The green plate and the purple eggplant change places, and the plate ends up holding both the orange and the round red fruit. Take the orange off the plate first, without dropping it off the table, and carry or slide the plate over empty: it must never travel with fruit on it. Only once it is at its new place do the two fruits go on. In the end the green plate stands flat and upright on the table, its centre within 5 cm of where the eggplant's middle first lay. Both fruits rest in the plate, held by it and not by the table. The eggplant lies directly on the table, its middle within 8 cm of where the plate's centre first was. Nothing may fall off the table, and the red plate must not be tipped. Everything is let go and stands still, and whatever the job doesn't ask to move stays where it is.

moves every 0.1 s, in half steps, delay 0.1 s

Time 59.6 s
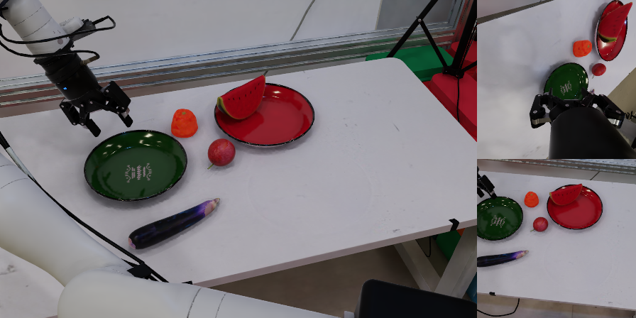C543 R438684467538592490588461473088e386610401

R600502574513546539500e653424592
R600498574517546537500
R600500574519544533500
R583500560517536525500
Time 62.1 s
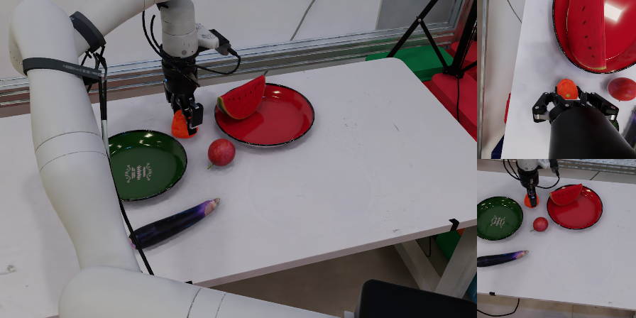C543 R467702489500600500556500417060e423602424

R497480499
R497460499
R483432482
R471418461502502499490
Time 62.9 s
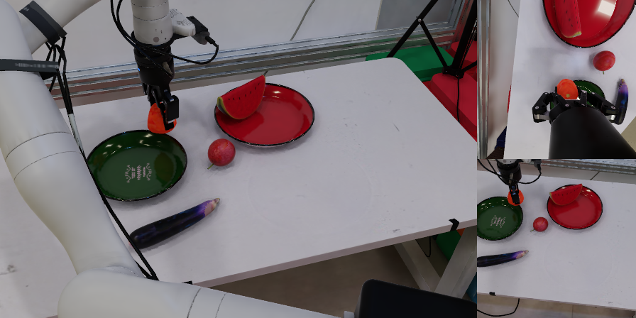C543 R452685471500600500551500414060e403596410

R410518400502506499490
R414534404501506497490
R439554431
R464564461
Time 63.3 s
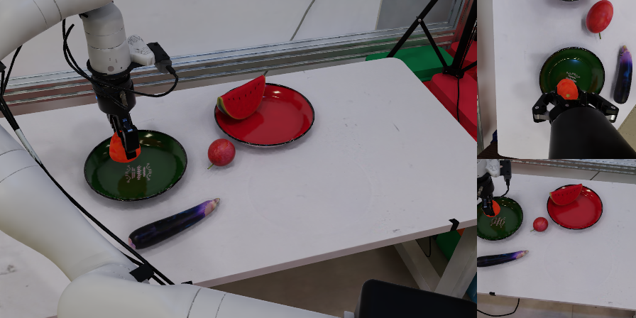C543 R435692452500600500548500412060e384602397

R486552483
R494536494
R500520500
R499514498
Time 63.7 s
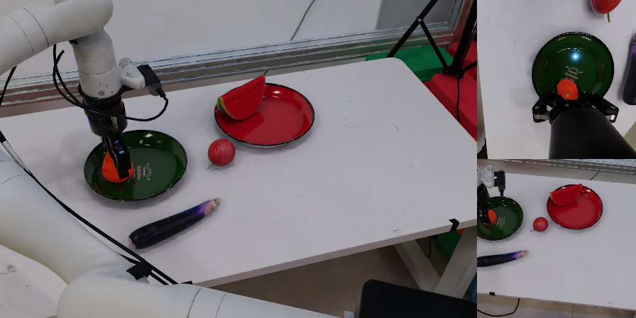C543 R434700451500600500548500412060e379607394

R499508498500500500520
R500506500500500500520
R500504500500500500517
R502502499500500500505
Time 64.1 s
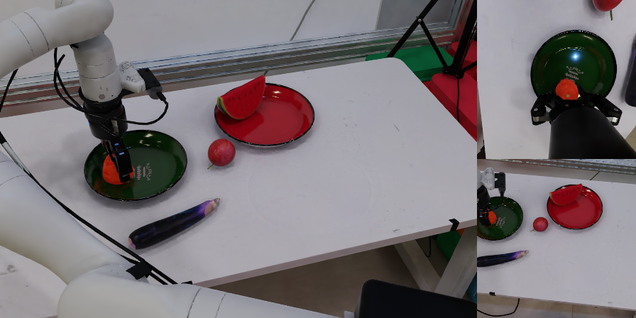C543 R434701450500600500548500412078e379608394

hold
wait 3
R500480500
R500460500
R527432507500500500510
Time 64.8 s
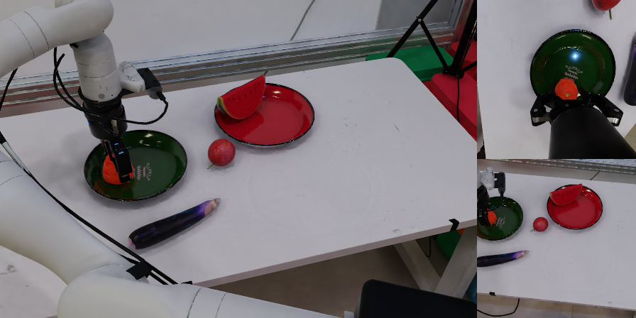C543 R433698450500600499548499412079e381606395

R551418512500500500510
R593430520503500501507
R619450526503498501500
R635474526500498500500
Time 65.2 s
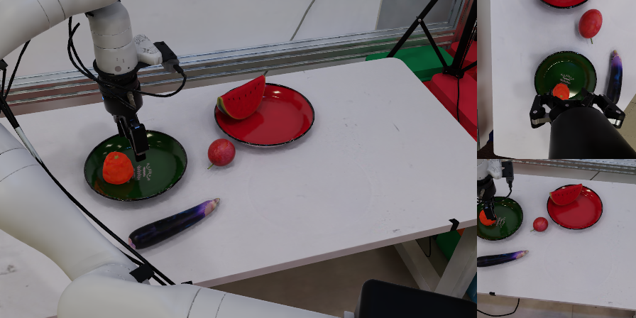C543 R450685453500600500550500413088e392596401

R638488526
R639498524499500503500
R639500524501498502500
R612500518
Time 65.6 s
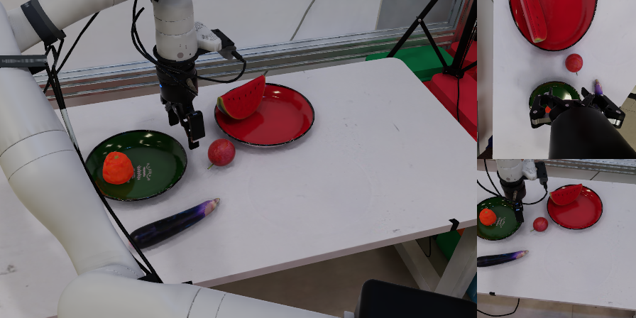C543 R477683459500600500552500415088e412588412

R587500514
R552500509
R534500506
R513500502
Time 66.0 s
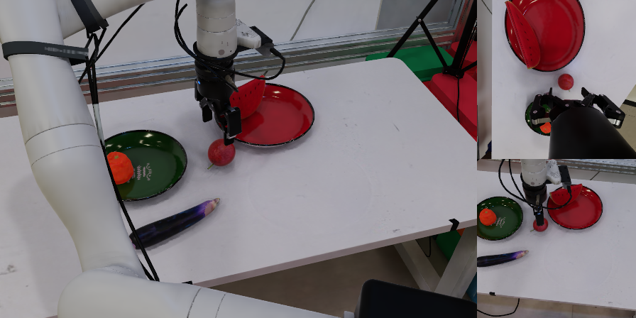C543 R489683461500600500552500414088e424586417

R507498500
hold
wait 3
R500516500
R500534500
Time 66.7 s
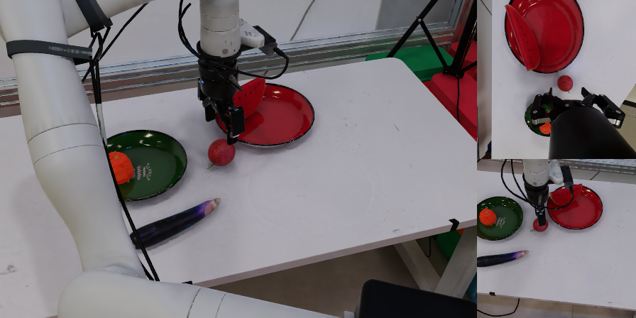C543 R490684461500600501552500414088e425587418

R499558498498498501500
R499570498
R499558498
R497540499
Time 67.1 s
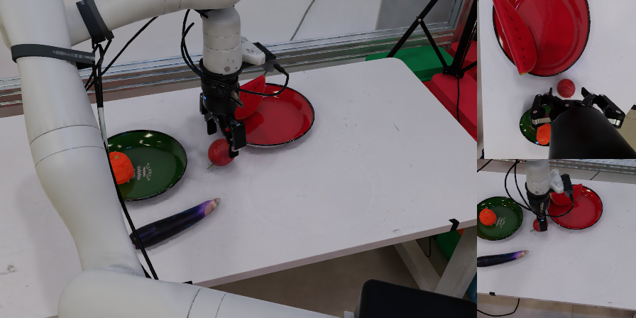C543 R490696461500600500552500415088e425591420

R498524501500500500489
R497518499500500500489
R497510499500500500460
R497506499500500500460
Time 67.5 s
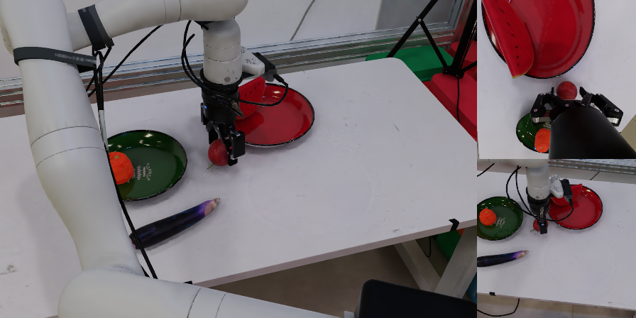C543 R490699461500600500552500415068e424593420

R498504501500500500460
R498502501500500500460
R498502501500500500460
R498502501500500500460
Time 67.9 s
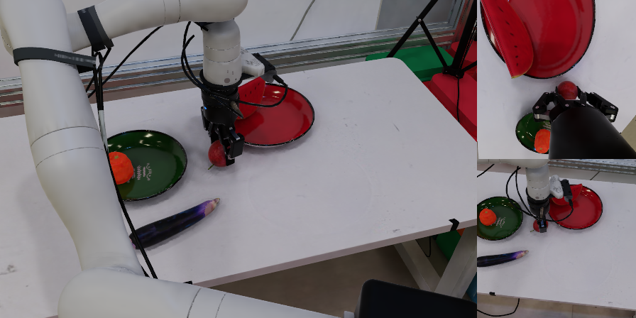C543 R490699461500600500552500415057e424593420

R496482500
R496462500
R473438497
R451426491
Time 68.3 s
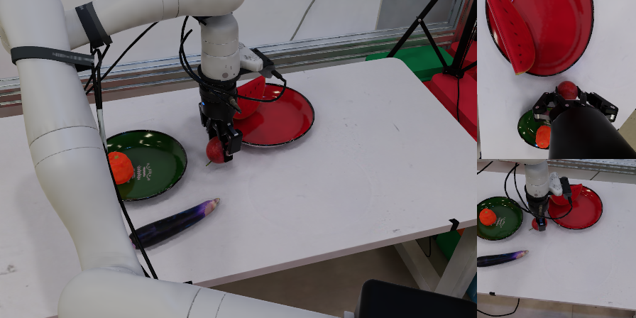C543 R488693460500600499552500414057e420591418

R408444484
R380466480
R364498477
R371518478
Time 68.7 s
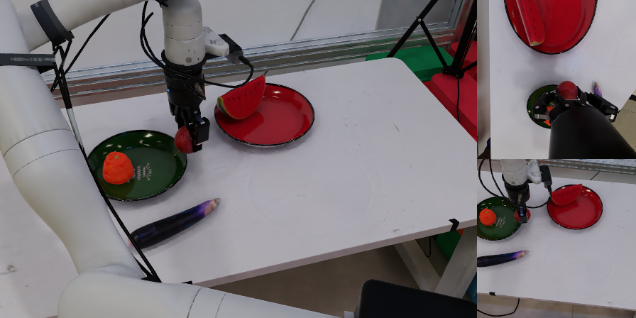C543 R466686456500600500552500414057e406591410

R408542481
R442558487
R476550495
R491536496
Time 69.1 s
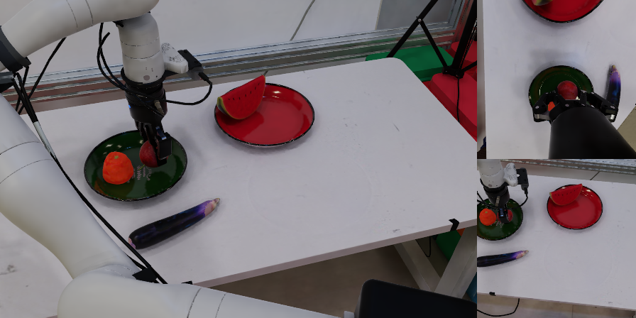C543 R453696454500600500552500415057e393598404

R500520500
R499514498
R500508500500500500523
R500506500500500500523
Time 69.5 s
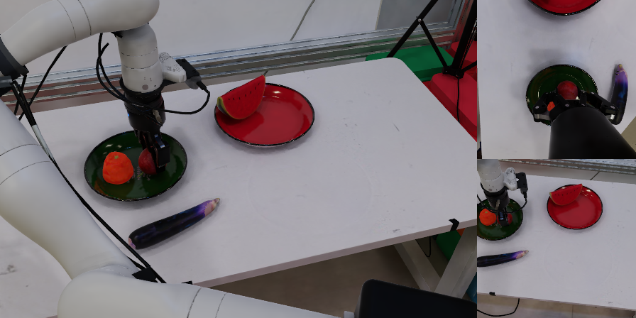C543 R453698454500600500552500415059e392600404

R500504500500500500519
R500500500500500500505
hold
hold
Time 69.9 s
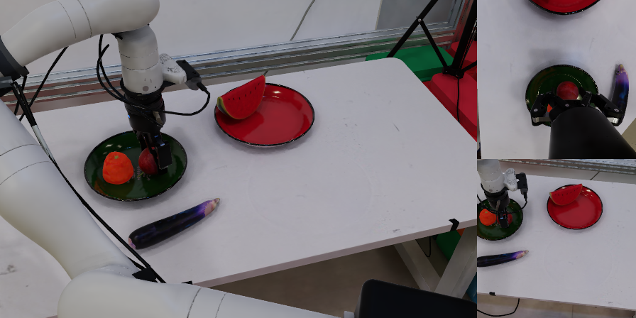C543 R453699454500600500552500415079e392599404

R500482500
R500464500
R504436491502500499491
R509416479502500499491
R520430447500498500494
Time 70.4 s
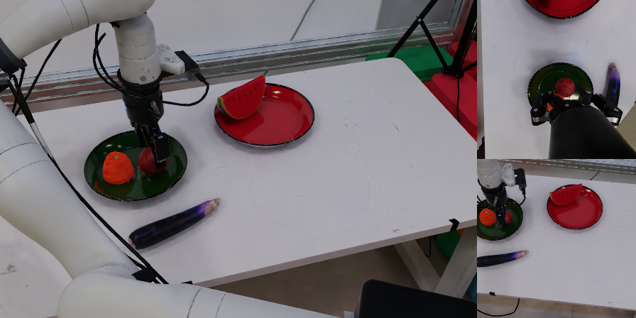C543 R453688451500600500552499415072e392596402

R527456419
R532482391501500502500
R535492380503498501500
R535500378
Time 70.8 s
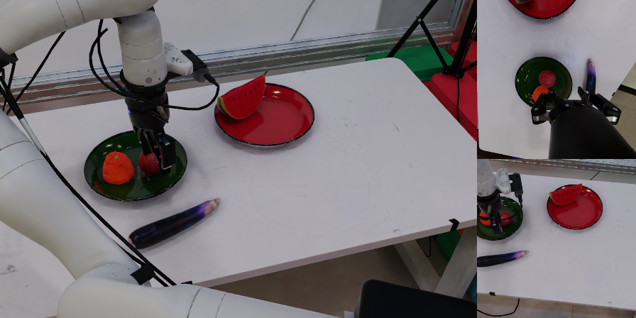C543 R459683431499600500555500417071e391590397

R536502379502500499500
R528510410
R519516438
R509520472
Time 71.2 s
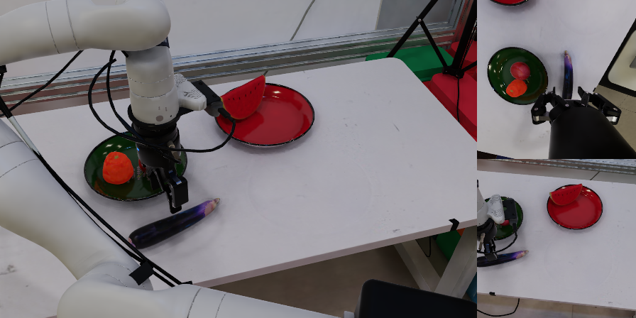C543 R465685412500600500556500417071e390587393

R501518490
R500510500
R500504500
hold
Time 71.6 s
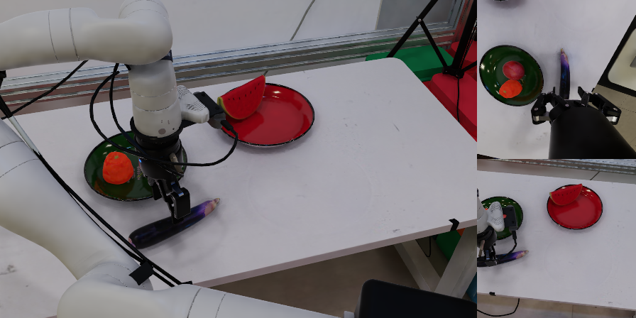C543 R465687410500600501555501417071e390588393

hold
R500514500500498500500
R501530502498496501500
R502548499
R502558499499498498500
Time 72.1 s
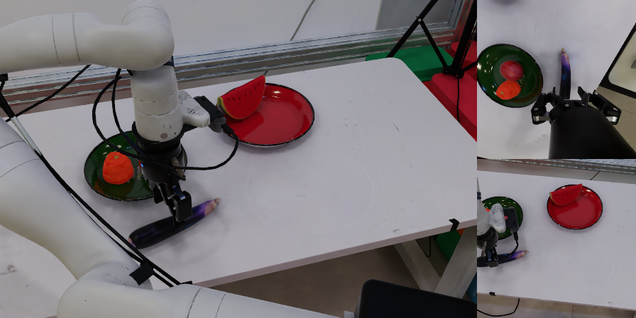C543 R466693411500600500557500418071e390589395

R499548498
R499532498
R500518500498500501488
R499514498498500501488
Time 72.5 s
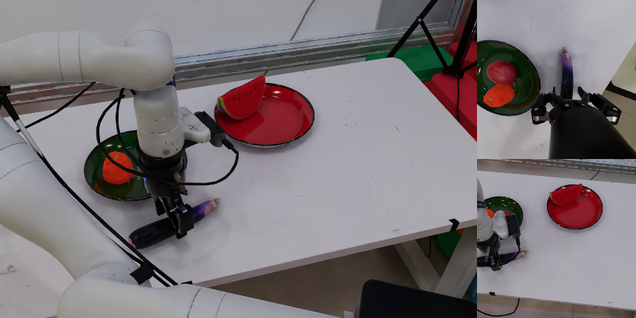C543 R466700411500600500557499418067e390592397

R500508500500500500460
R500504500500500500460
R499502498500500500460
R499502498500500500465
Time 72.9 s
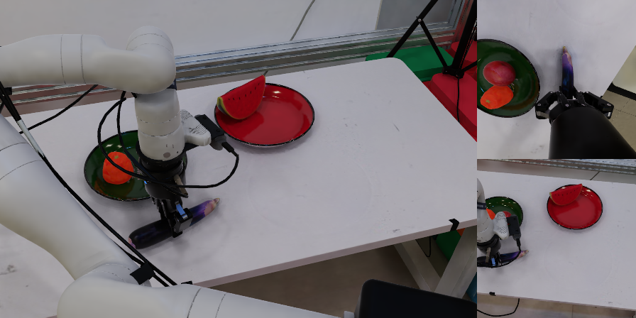C543 R466701411500600500557500418035e390593398

R500502500500500500466
R500502500500500500466
hold
R500484500
R502468499
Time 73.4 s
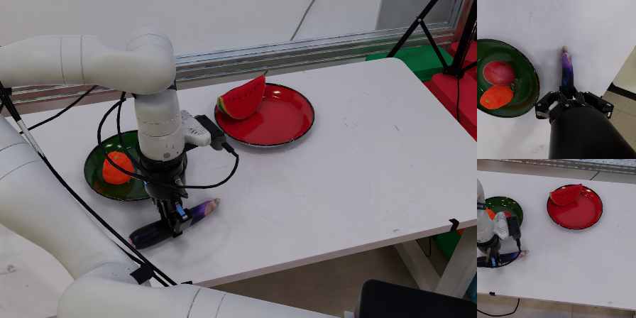C543 R466701410500600499557499418035e391591398

R530452512
R558448524
R592460535
R614474540
